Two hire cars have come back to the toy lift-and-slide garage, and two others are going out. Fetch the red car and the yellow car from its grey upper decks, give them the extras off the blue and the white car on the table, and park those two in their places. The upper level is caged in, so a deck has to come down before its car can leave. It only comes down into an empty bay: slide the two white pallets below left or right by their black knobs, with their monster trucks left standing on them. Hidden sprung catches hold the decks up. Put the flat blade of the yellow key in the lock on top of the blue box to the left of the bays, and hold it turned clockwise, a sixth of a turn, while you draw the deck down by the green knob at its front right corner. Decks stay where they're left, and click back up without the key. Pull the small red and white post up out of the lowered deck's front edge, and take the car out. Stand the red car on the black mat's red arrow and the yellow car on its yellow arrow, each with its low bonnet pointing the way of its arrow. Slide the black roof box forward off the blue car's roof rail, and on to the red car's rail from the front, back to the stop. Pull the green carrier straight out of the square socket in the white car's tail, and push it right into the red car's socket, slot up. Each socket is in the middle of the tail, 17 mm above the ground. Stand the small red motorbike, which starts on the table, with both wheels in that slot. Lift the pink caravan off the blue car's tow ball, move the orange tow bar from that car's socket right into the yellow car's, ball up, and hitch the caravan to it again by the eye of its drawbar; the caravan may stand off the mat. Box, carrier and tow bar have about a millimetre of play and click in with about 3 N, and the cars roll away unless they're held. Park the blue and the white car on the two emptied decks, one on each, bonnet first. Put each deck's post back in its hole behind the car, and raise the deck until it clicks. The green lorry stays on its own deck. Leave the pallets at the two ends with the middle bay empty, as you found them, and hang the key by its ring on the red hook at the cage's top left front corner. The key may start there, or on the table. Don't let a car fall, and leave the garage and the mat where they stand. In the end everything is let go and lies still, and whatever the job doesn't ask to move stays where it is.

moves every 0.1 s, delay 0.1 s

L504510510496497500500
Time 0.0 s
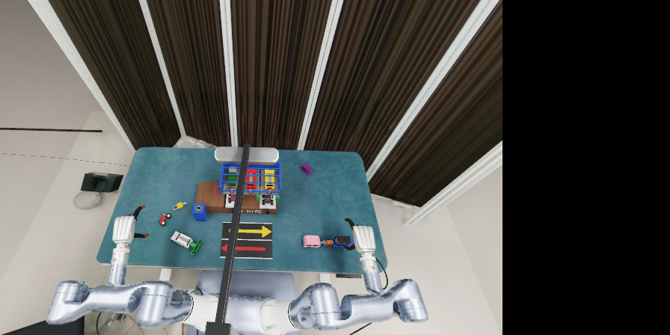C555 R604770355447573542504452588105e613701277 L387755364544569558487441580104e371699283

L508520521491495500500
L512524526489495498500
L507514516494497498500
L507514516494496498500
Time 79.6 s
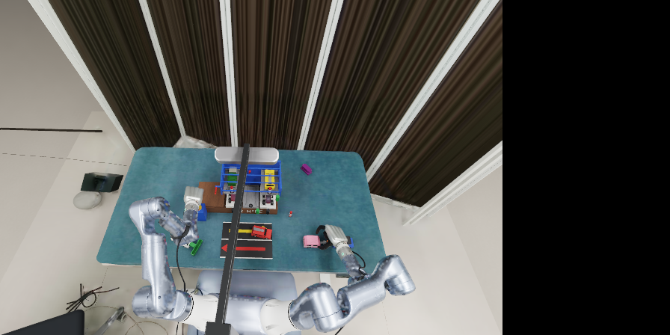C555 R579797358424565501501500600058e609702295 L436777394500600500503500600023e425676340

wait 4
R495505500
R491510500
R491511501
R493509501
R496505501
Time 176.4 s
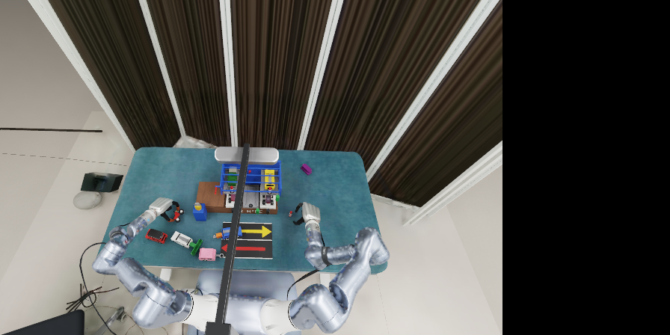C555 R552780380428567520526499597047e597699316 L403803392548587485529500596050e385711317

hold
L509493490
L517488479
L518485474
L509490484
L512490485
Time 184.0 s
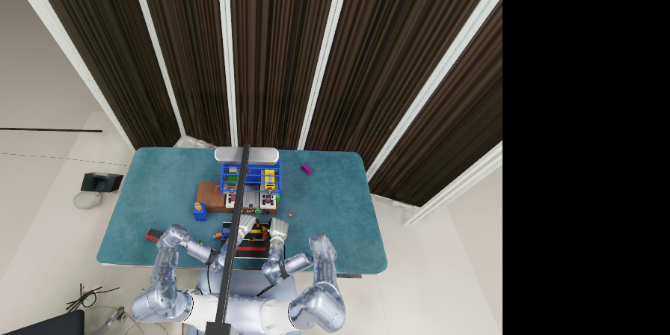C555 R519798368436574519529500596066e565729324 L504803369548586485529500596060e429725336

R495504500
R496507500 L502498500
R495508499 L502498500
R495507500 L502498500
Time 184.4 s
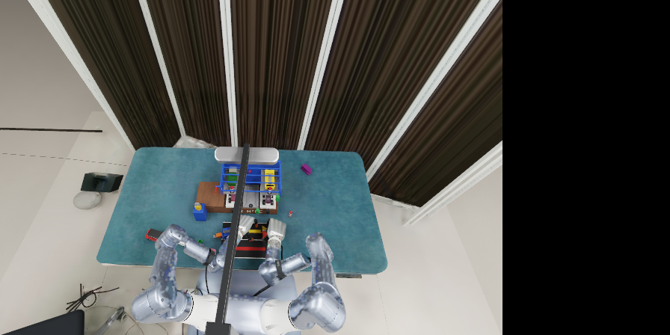C555 R517800368436575519529500596066e563731324 L503804370548587486530500596060e428725336

R495506500 L501498500
R494506500 L501498500
R495505500e491499502 L501498500
R496503500e493498503
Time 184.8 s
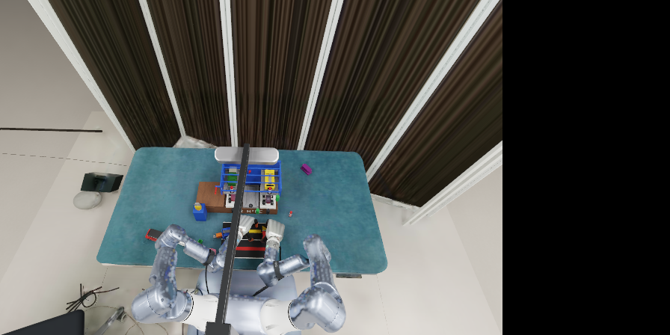C555 R516802368436575519529500596066e561732323 L503803369548586485530500595060e428725336

hold
hold
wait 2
R500506500
R500511501
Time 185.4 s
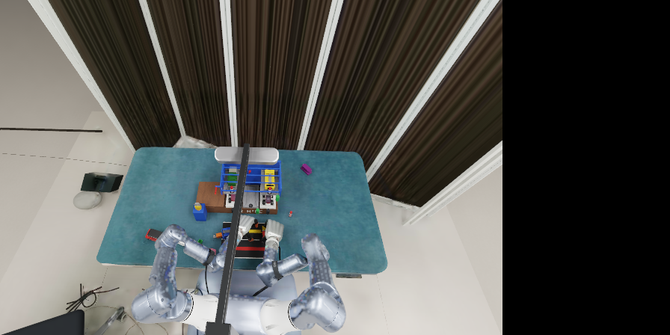C555 R515803368436575519529500596066e559732324 L503803369548586485530499595060e428725336

R500512501
R500510501
R500507501
R500505500
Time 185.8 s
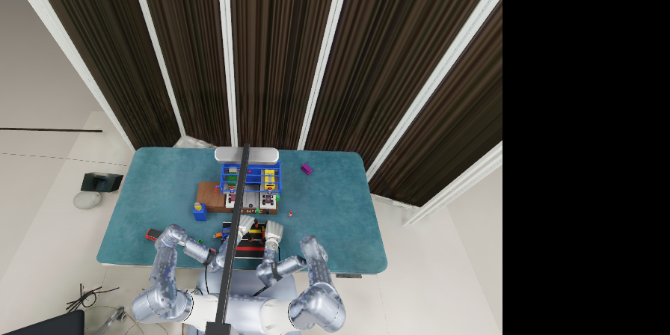C555 R515807368436575519529500596066e558733323 L503803369548586485530499595060e428725336

R500504500
R500503500e495498502
R501502500500501500468e495497503
R501502500500500500468
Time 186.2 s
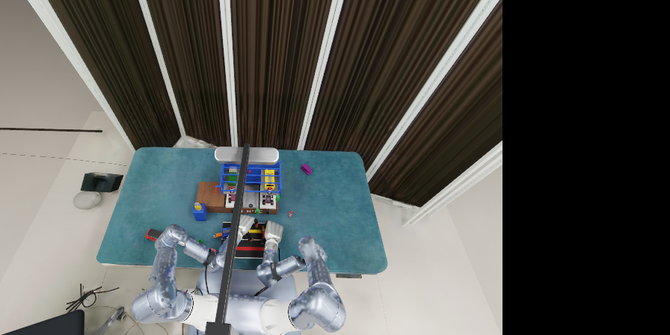C555 R515808369436574520529500596060e557733323 L503803369548586486530499595060e428725336

R501501500500500500488
R501501500500500500492
R501501500500500500492
R501501500499500500492
R501498499
R501495499
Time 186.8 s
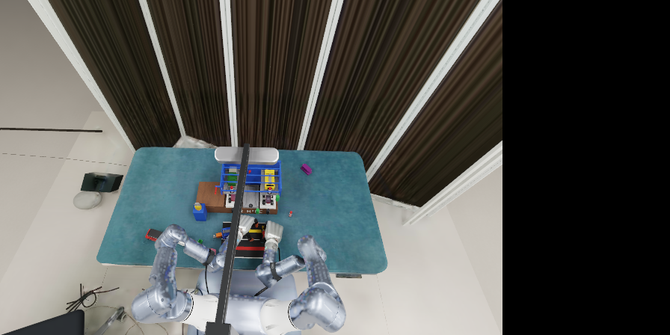C555 R515809369436574520529500596051e557733323 L503803369548586486530499595060e428725336

R501486500
R501477502
R501483503
R501493502
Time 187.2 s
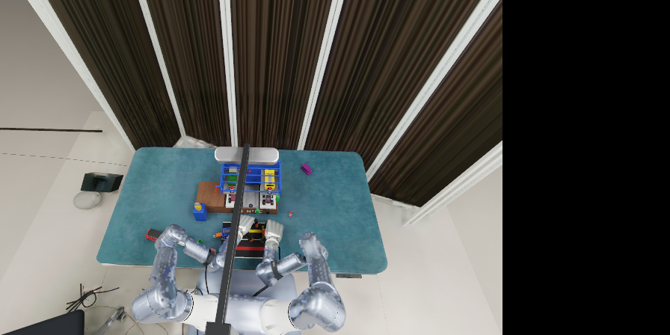C555 R515803368436574519529501596051e558730325 L503803369548586486530499595060e428725336

hold
R501499501
R501499501
R501498501
R501498501
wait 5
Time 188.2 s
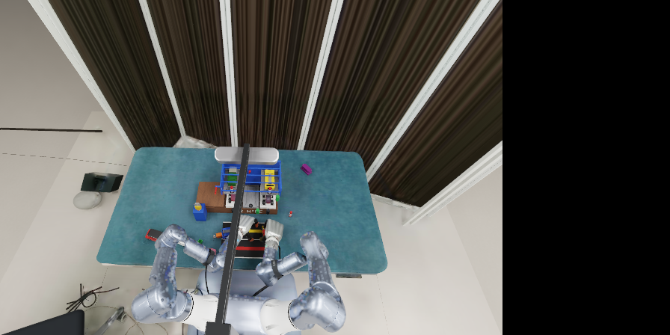C555 R515802368436574519529500596051e559729325 L503803369548586486530499595061e427725336

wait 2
R515501500501498500490 L487495500
R530502499501495500490 L474490499500501500500
R540504498500495499490 L464490500
R525503499499497499490 L477495499
R524503498499496499490 L478495498500501502500
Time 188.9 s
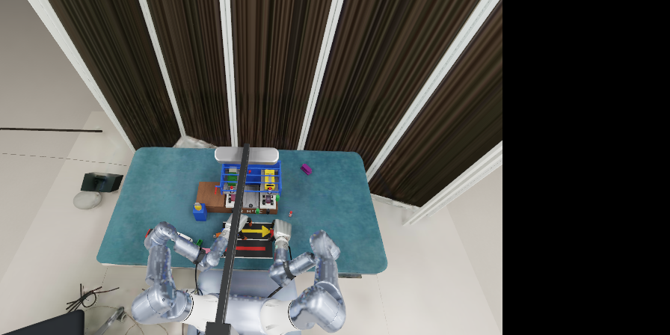C555 R525803368435574517524499597051e569726325 L495799370549586486530499595061e419720336

R529503497499494501490 L473492496
R540505498500495499490 L464491499501501501500
R525503498500497499490 L478496498
R524503497499496499490 L477497497500501501496
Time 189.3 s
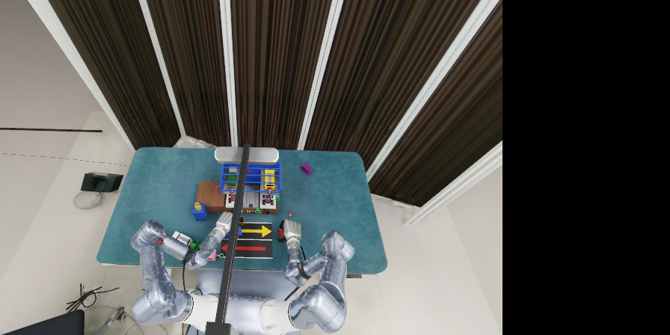C555 R537804367434574513518499598051e579720324 L484795369548587485532498595061e409715335

R529503497499495501490 L471494495
R540505498499495499490 L462495497
R534505498500495498490 L464496495500501502500
R529505499500496498490 L463496494499502502500
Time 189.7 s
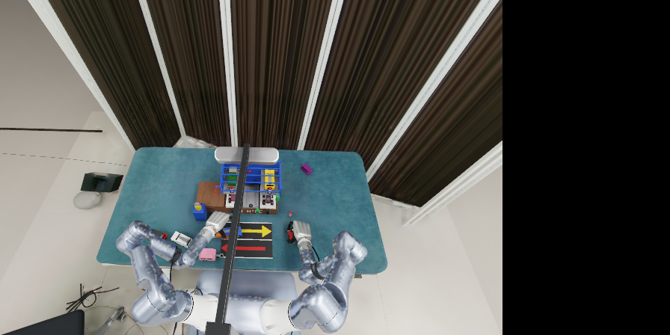C555 R547804366433574507511500599051e586715321 L473793368547587485533498594061e400709332

R525506498500497500490 L464497495
R518509499 L463498494499502501500
R511513498499499499490 L463499493499503501500
R504514498 L462500494500502503500
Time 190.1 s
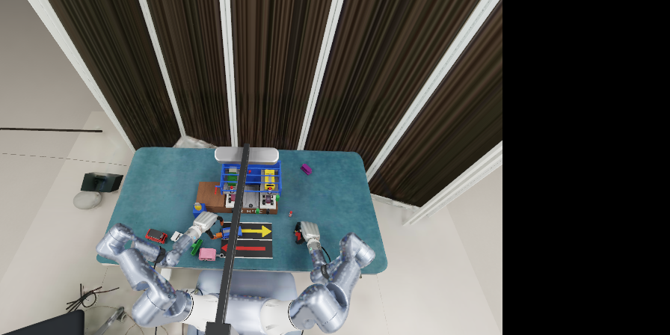C555 R556807366433574506507499600051e590713318 L459790367547586483535499593061e390700325

R501510497 L463501494499502502500
R500505498 L462502494
R499502498 L461503495500502502500
R499502498 L462504494500502502500
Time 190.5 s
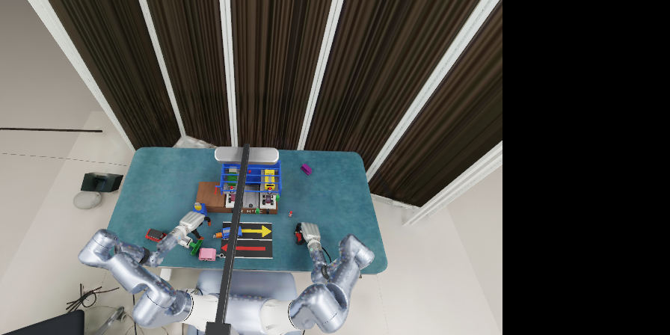C555 R557809366433574505507499600051e590715318 L445790366547586481537500593061e383694318

R499502498 L462505495500503502500
R499502498 L462506494500503502500
R499502498 L463507494
R499502498 L466507495500502501500
